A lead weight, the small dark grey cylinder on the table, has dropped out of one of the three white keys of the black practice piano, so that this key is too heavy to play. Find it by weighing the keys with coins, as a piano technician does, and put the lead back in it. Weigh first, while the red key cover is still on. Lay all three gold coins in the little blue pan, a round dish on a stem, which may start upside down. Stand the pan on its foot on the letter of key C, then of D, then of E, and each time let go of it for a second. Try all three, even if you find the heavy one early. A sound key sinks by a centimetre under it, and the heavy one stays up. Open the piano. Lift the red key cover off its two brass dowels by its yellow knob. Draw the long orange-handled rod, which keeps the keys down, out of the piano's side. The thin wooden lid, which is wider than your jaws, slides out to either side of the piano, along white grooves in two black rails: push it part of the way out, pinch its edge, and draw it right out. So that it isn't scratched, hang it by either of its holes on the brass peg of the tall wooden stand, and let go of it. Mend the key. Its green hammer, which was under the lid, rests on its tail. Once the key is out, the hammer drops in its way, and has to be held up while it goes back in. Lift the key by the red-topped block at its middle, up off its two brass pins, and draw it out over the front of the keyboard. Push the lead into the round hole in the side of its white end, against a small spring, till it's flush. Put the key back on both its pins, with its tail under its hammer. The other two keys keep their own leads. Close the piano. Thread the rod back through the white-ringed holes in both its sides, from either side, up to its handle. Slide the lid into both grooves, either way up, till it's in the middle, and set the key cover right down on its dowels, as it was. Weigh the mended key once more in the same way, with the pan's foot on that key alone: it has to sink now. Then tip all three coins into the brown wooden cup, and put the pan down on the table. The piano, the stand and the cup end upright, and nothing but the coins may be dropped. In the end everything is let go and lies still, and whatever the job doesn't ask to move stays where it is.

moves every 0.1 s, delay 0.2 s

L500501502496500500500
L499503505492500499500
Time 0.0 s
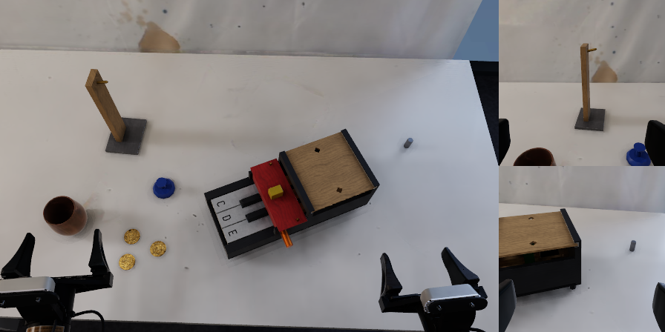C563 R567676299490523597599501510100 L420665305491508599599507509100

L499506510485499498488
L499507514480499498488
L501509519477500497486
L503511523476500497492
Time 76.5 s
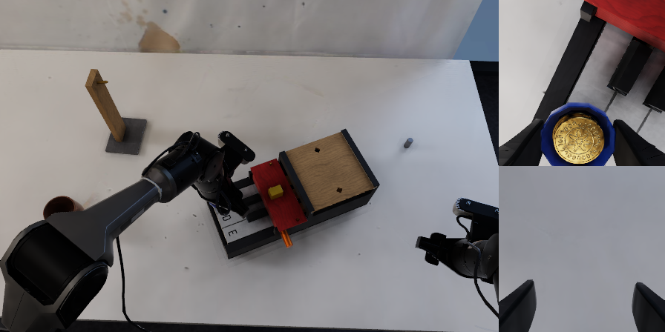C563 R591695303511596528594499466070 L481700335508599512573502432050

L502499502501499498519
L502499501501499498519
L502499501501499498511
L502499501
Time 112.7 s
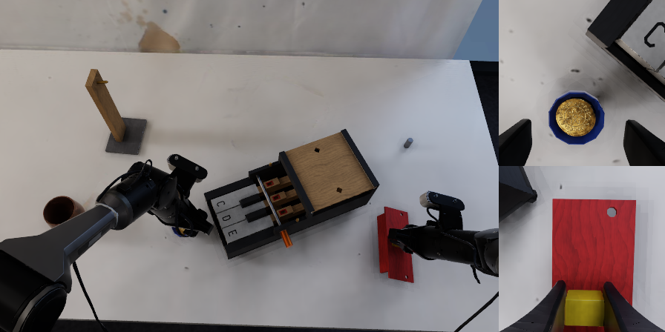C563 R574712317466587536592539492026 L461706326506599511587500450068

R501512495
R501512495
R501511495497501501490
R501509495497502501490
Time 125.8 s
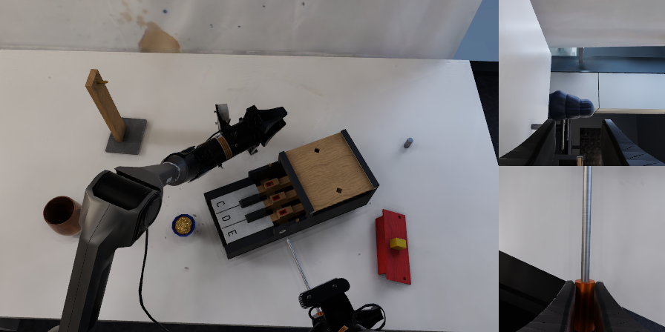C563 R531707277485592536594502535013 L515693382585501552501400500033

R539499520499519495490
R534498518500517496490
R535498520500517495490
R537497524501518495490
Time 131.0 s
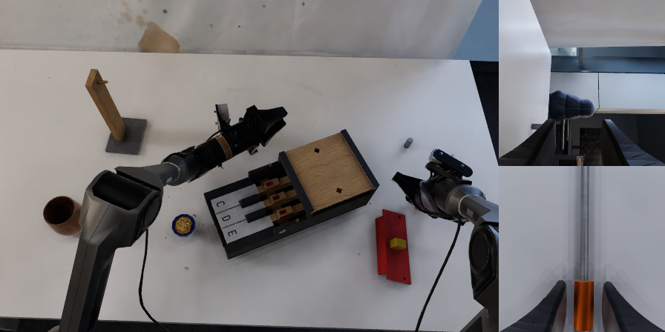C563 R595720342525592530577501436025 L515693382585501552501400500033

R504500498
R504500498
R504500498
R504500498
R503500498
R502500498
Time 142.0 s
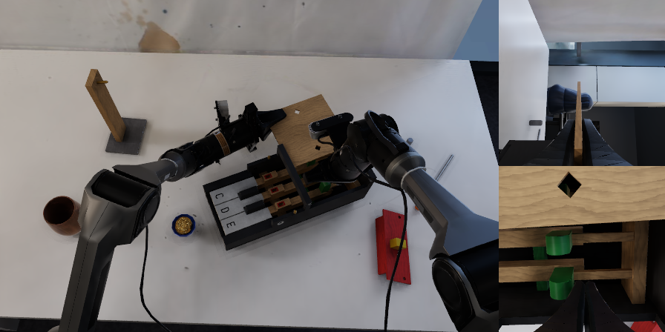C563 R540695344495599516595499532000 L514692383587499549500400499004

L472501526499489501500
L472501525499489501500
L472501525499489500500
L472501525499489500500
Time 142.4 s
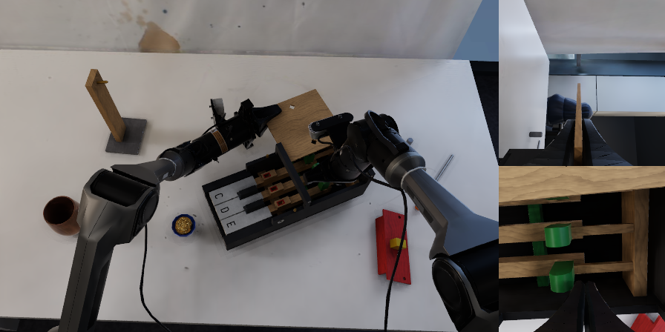C563 R540695344495599516595499532000 L512692386585499553500400499004

L472501525499489500500
L472501525499489501500
L473501523499490501500
L475501521499491501500
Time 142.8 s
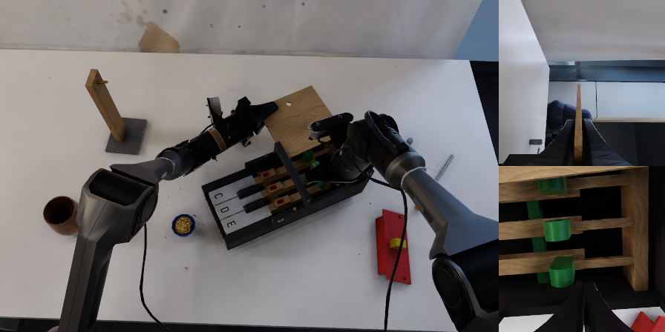C563 R540695344495599516595499532000 L510692388583499556500400499004

L478501519499492500500
L479501518499492500500
L479501518499492500500
L479501518499492500500
L479501517499493501500
L479501517499493501500
L479501517499493500500
L479501517499493500500
L479501517499493500500
L479501517499493500500
L479501517499493500500
L482501515499493500500
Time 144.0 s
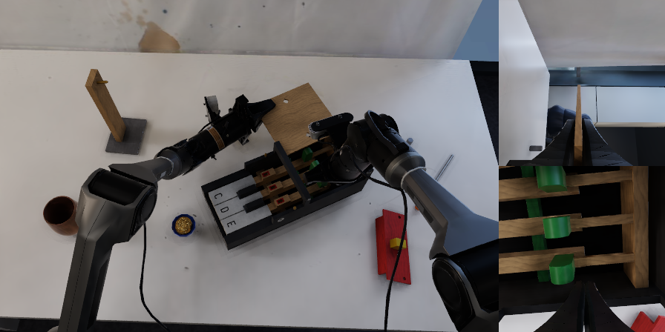C563 R540695344495599516595499532000 L508692390581499558500400499004

L487501510499495500500
L496501504
L508500495
L516499490501505500500
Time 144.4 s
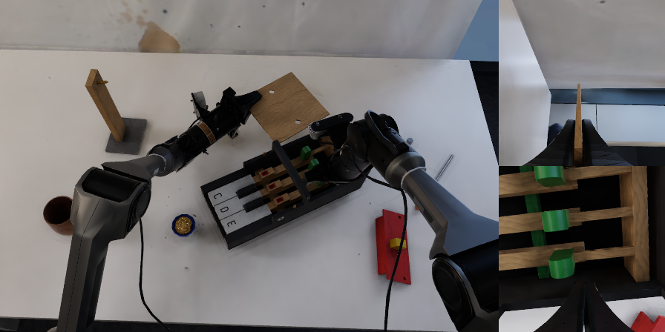C563 R540695344495599516595499532000 L500693396575500566500400501004

L519497488502506500500
L520497488502506500500
L521496487502506500500
L521496487502506500500
L520496487501506500500
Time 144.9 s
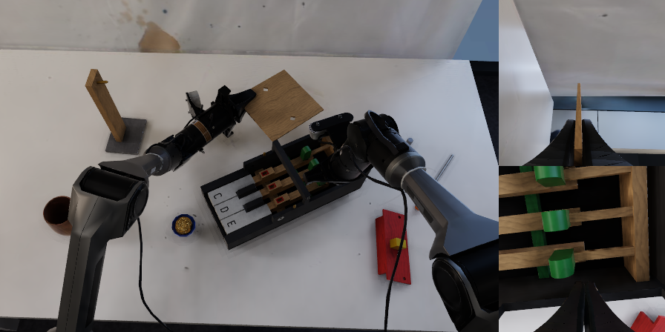C563 R540695344495599516595499532000 L498694398574501568500400501004

L500500500500500500500
hold
L504499497
L512498493501503500500
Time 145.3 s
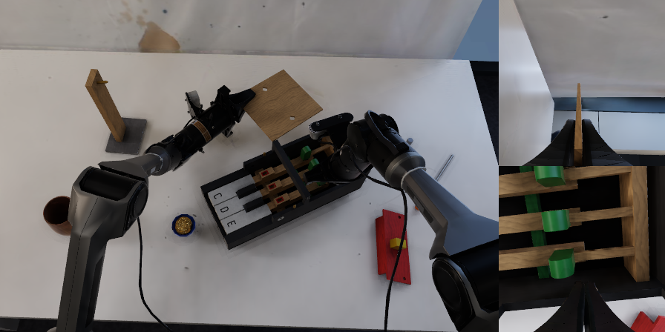C563 R540695344495599516595499532000 L496694399572502569501400502004

L518497490501505500500
L520497489501506500500
L520497488501506500500
L521496488501506500500
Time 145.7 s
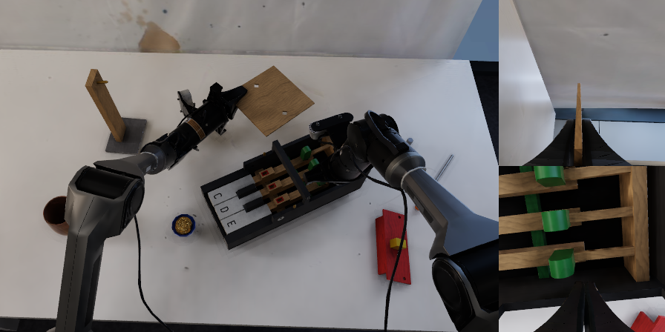C563 R540695344495599516595499532000 L492694401570502572501400502004

L521496488501506499500
R492489496501498501530 L514494486504504504500
R483477492502496502530 L506491485507502508500
R482475490502496502520 L506491484508502509500
R475478487501496502540 L501486485509501511500
R470483484500495502538 L498483484510500512500
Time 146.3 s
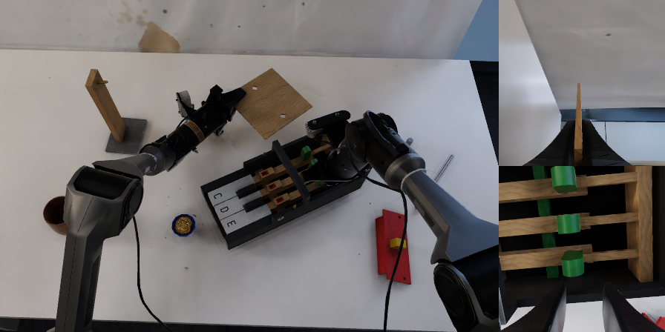C563 R537691344493598519594499535028 L491695400569504572506400500004

R467486484499495501524 L498483484510500512500
R470503487498495499508 L495483483511499514500
R474521490496496497500 L492483482511499516500
R484525494496497497500 L498485483509500512500
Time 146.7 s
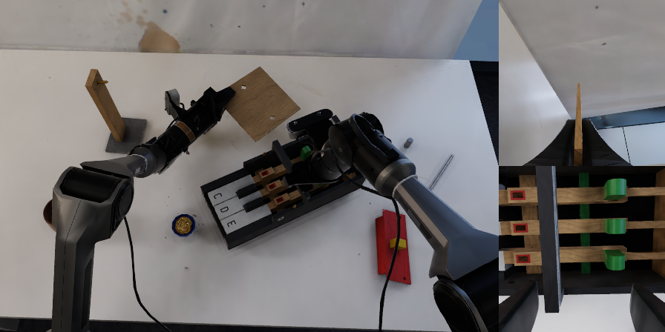C563 R527685340490597520591500541067 L484692398564507576520402492004

R492530498497499498500 L496484483510500513500
R497531500 L493482482512499515500
R500535500 L488481480513498519500
R500538500 L485479481514497520500
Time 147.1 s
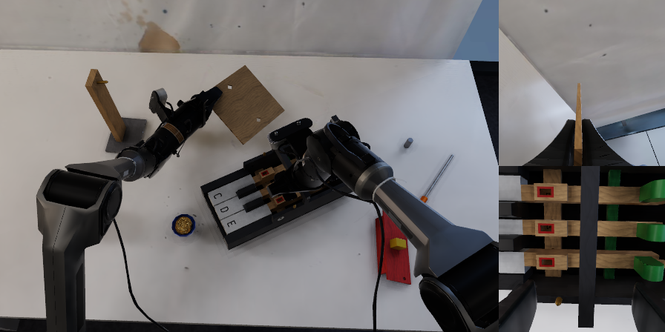C563 R521690338491598518590500544069 L477690396558509581536408484004

R501528500 L485479481514497520500
R501518500 L486480481514497520500
R501510499 L486480480514497520500
R501508499 L486479480514497520500
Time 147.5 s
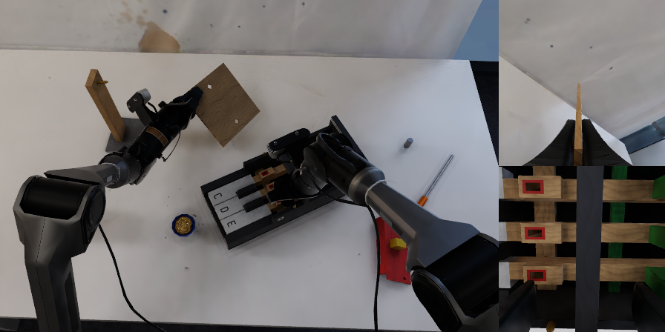C563 R522699338491598518590500544069 L466685393549510586557421477004

R502508498 L487477480514497519500
R502508498 L488476481515498519500
R502508498 L488475481515498519500
R502508498 L488475481515498520500
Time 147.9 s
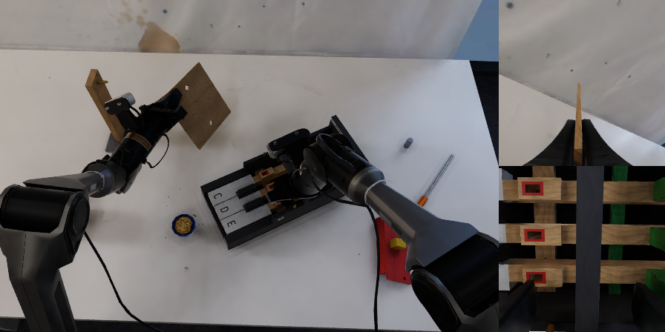C563 R521699339491598518590500544069 L455682389539511591576440475004

R501508498 L488474481515497520500
R501507498 L488474482515497520500
R501504499 L488474482515497520500
R501503499 L489474482515497519500
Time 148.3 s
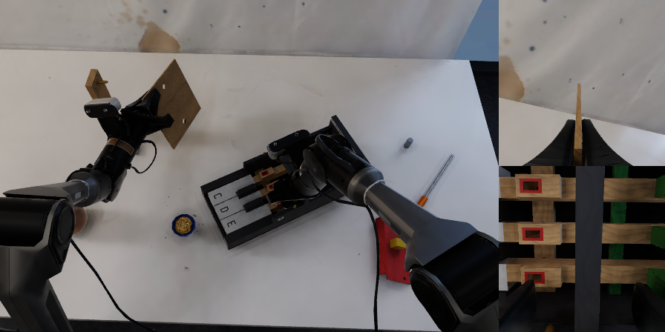C563 R522700338492598517590500544069 L445677386530507595589462475004

R501502499 L499479485511500513500
R500502500 L501480487510500512500
R500502500 L503481487510501511500
R501502500 L502481487510501511500
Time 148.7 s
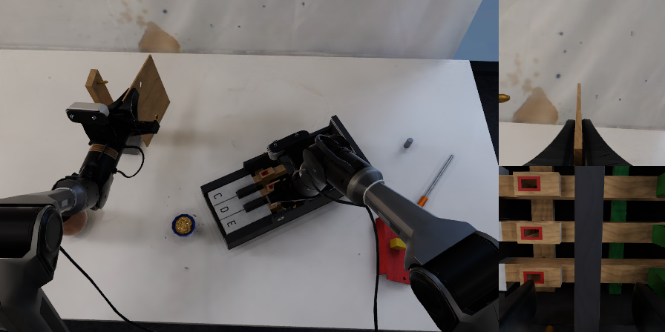C563 R522700338492598517590500543069 L436672383521502598596483479004

R500502500 L506482489508502508500
R500502500 L508485491507502505500
R500502500 L509487493506503503500
R500502500 L509488493505503502500
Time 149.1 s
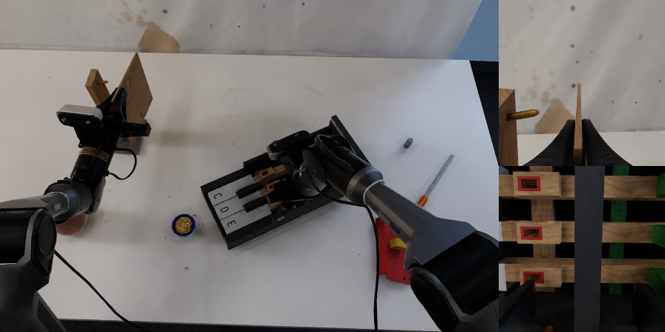C563 R522700338492598517590500543069 L431670381517498599598495483004

R501502500 L509489493504503502500
L510489493504503502500
L510489494504504501500
L511490494504504501500
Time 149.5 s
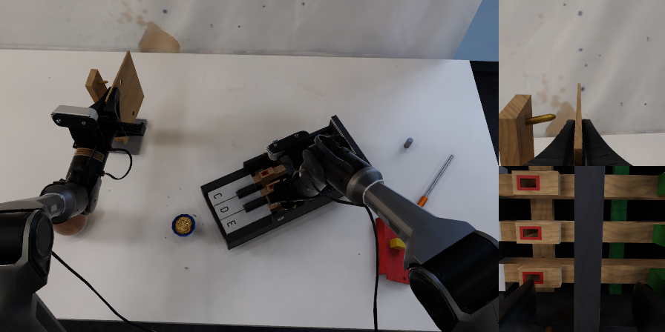C563 R522701338492598517590500543069 L428669381514497599599498486004

L514491495504505500500
L518491495504506500500
L520491495504506500500
L520491495504506500500
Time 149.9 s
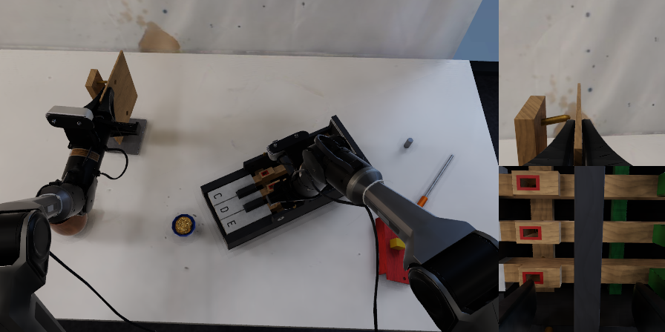C563 R522701338492598517590500543069 L425669381512497599599499488004

L520491495504506500500
L520491495504506500500
L520492495503506500500
L520492495503506500500
L517493496503505500500
L517493496503505500500
L517493496503505500500
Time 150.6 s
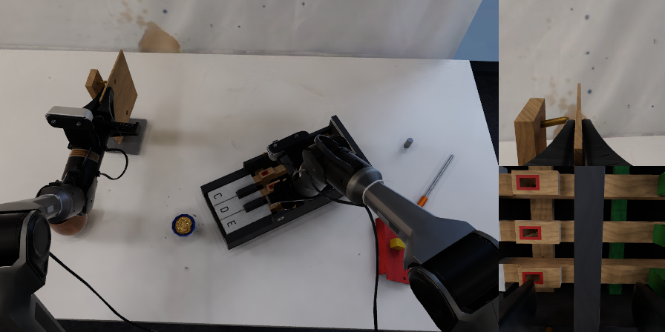C563 R522701338492598517590500544069 L425668380512496599599500488004

L516494496502505500500
L516494497502505500500
L516494497502505500500
L515495497502505500500
L515494497502505500500
L516494497502505500500
L515494497502505500500
L515494497502505500500
L515494497502505500500
L516494497502505501500
L511496498502504500500
L502500499500501500500
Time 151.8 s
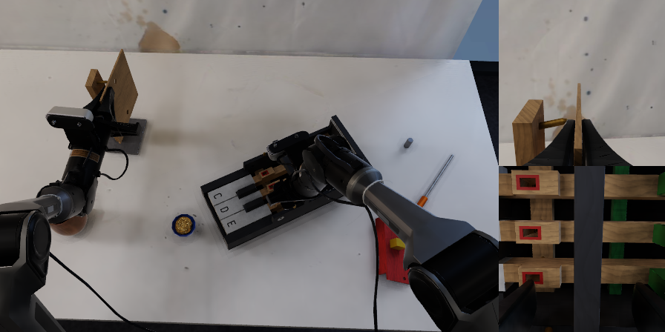C563 R522701338492598517590500544069 L426667380513495599599500487004

L498502500499499500500
hold
L501502500
L502501500
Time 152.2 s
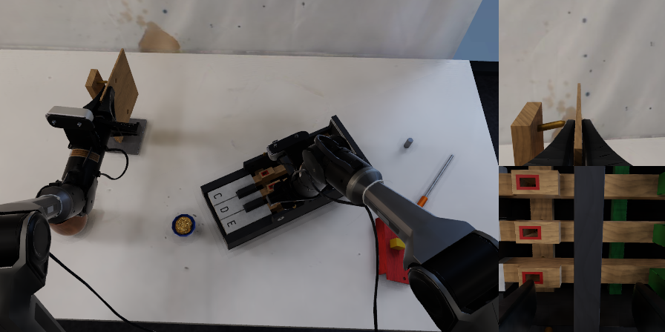C563 R522701338492598517590500544069 L426667380513495599599500487004

L503501500
L504501500
L504501500
L504501500
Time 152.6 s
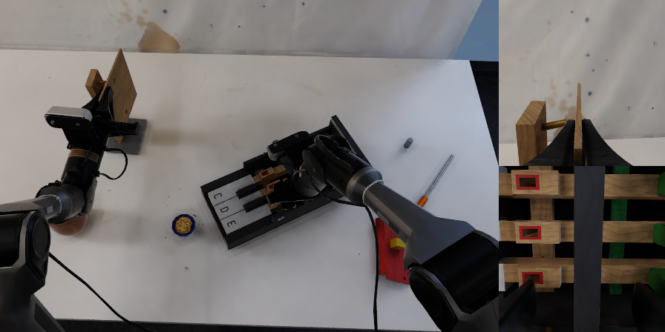C563 R522701338492598517590500544069 L425667380512495599599500488004

L505501500
L505501500
L505501500
L505501500
L505501500
L504501500
L503500500
L503500500
L502500500
L502500500
L502500500
L502499500
L502499500
L502499500
hold
L502500500
L503497498501501500500
L503495496
L503495495502501500500
L504495494
L503496495
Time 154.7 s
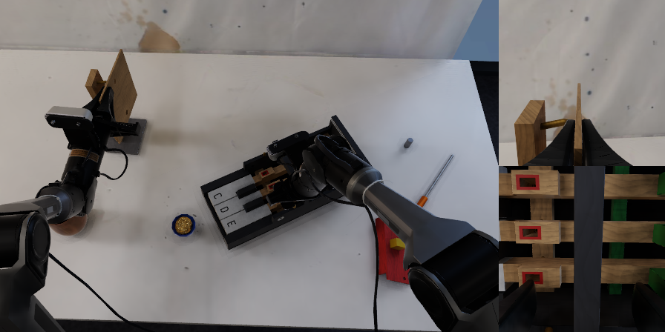C563 R522701338492598517590500544069 L425667380512496599599500488004

L503495496
L502495498
L502496498
L502496498
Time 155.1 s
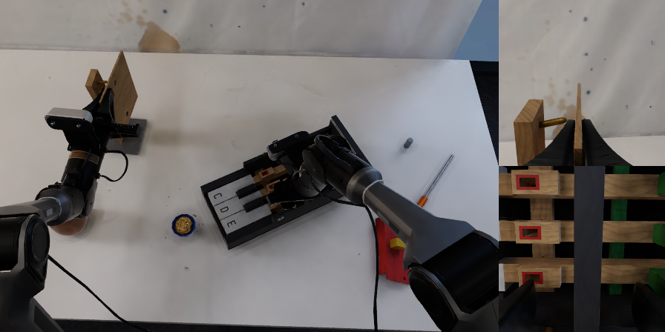C563 R522701338492598517590500544069 L426667379512496599599500488004

L502496498
L502496498
L502496498
L501496499
L501497499
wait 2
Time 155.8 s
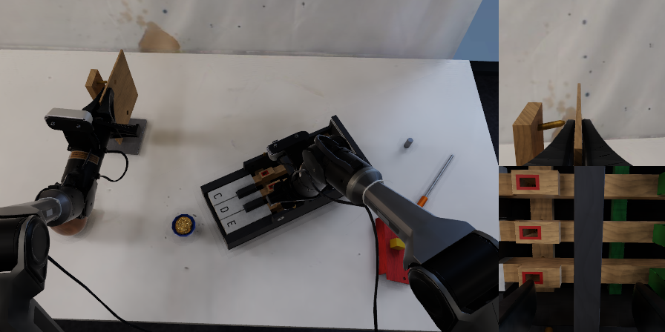C563 R522701338492598517590500544069 L426666378513495599599500487004

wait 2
L498500500
L496499499501499500500
L493499499
L491500500500498500500
L488501500
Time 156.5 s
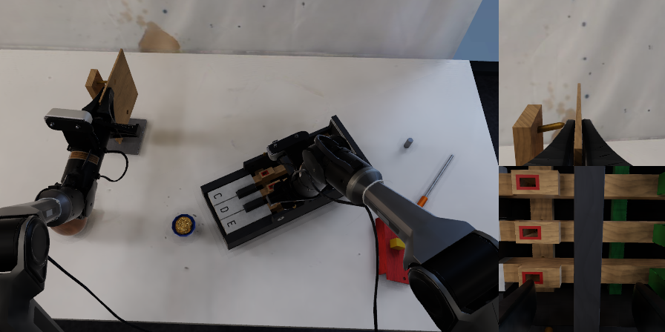C563 R522701338492598517590500544069 L426666378513494599599500487004

L488501500500498501500
L491501500
L492502501
L493504501
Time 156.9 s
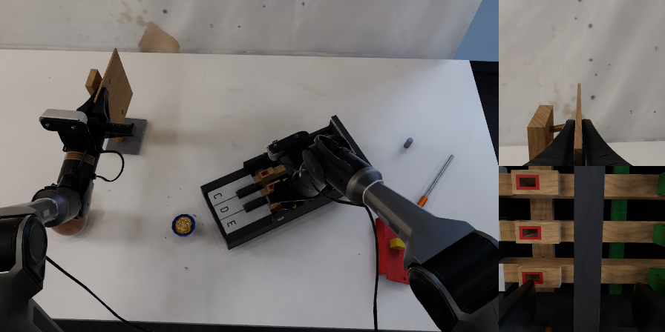C563 R522701338492598517590500544069 L423665378511493599599500489004

L493505501
L492505502
L492505502
L493505502
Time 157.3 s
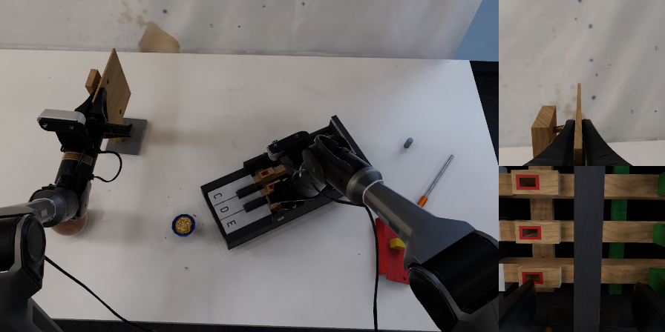C563 R522701338492598517590500544069 L423665378512493599599501488004

L494504502
L496504502
L496504502
L496504502
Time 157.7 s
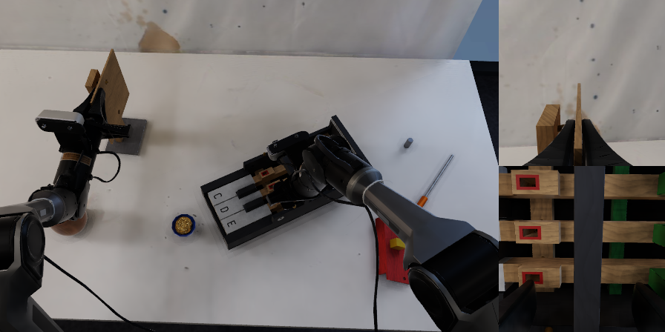C563 R522701338492598517590500544069 L422666378511493599599501489004

L496504502
L496504502
L496504502
L498502502
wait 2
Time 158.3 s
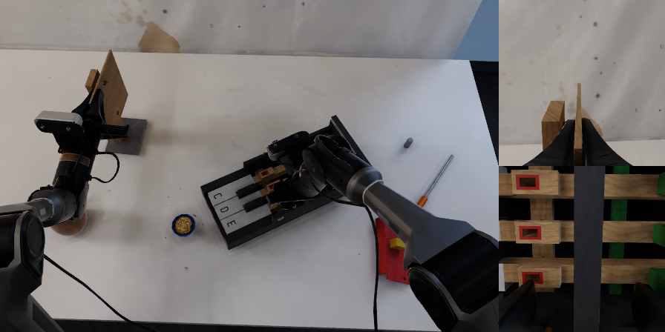C563 R522701338492598517590500544069 L421667378510493599599501490004

hold
R501500497
R503501495
R504500492
R503498492
R502495492
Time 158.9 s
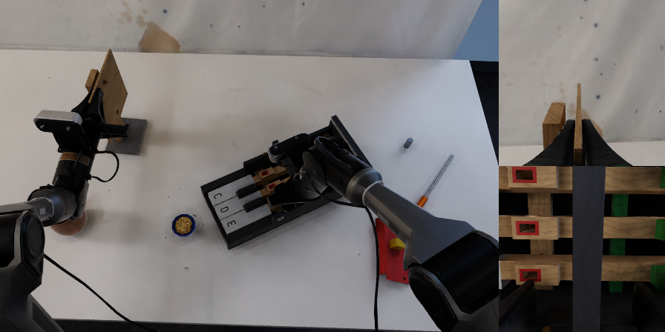C563 R523702337493599516590500543069 L421666378510493599599500490004

R503496489
R504497487
R505499485
R504499487
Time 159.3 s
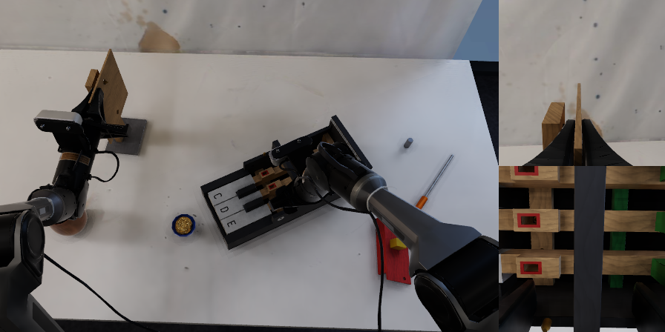C563 R523701336491598518590500544069 L421666378511493599599500490004

R505501485496500498500
R506502483496500498500
R506502483496500498500
R506503482495500498500
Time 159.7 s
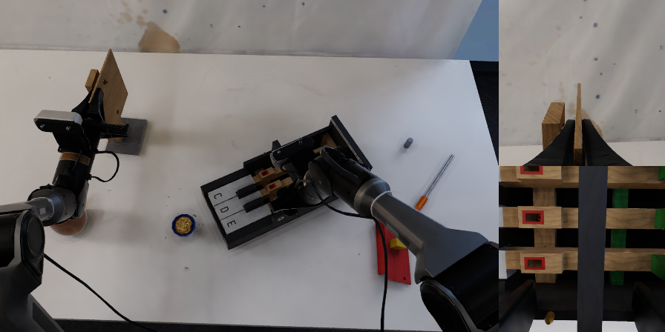C563 R523700335490597521590500544069 L421666378511493599599500490004

R507504482495500497500
R507505483495500497500
R507505483494500497500
R507506484494500497500
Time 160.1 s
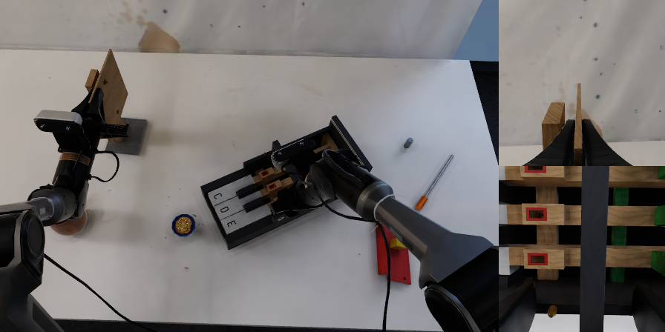C563 R523700334489597522590500544069 L421666378511493599599501489004

R507506484494500497500
R507506484494500496500
R507506484494500496500
R507506484494500497500
R507506484494500497500
R507506484494500497500
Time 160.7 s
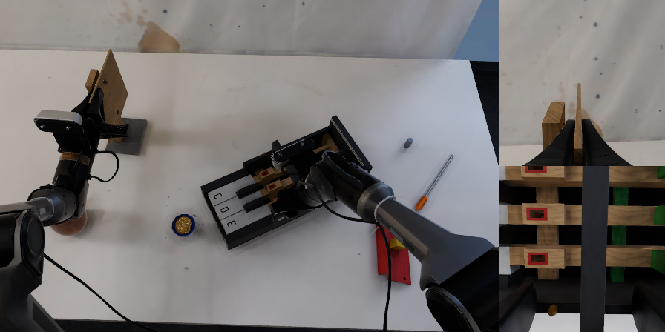C563 R523700334489597523590500543069 L421667378510493599599500490004

R507506484493500496500
R507506484493500496500
R507506484493500497500
R507506484493500497500
R503504493494500496500 L500500500500501500523
R500502503494500496500 L500500500500501500523
R498491508494500497500 L498503488495500500514
R496479513496500498500 L497506476491500501500
R501465513499501500500 L496507469488499501500
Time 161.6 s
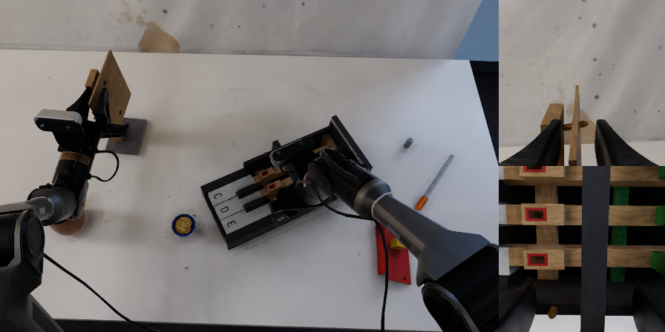C563 R522700335491598519590499543069 L421666378511493599599500489026

R508459512501503500500 L496507467487500501500
R513460509501504501500 L497507469488500501500
R523466513503507502493 L503511475488499502500
R531473518505510502493 L509515480487499504500
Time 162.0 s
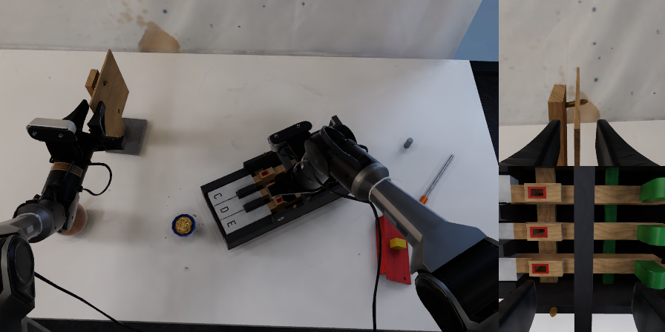C563 R522692339493598518591499542069 L420667370512504599599501488026

R537479523506512503500 L513518482486499505500
R526484516505508502500 L510513487490499504500
R527486518505508502494 L511514492491499505500
R530487521506509502494 L513515495490499506500
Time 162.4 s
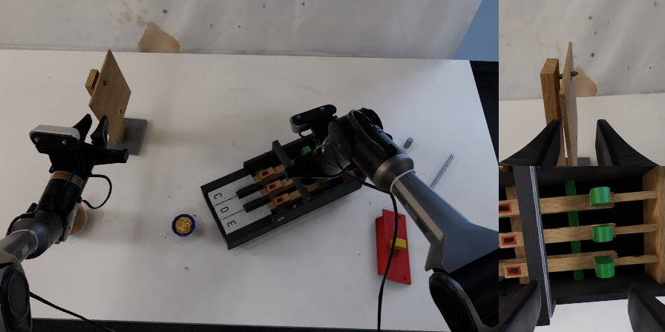C563 R531685344493597522594499533063 L422671364511518598599503488026

R536487526507511502500 L517517496489499507500
R526488520507508501500 L512511496492499505500
R527489521507508501494 L511509499492499505494
R530491523507509501494 L513507501492500505494
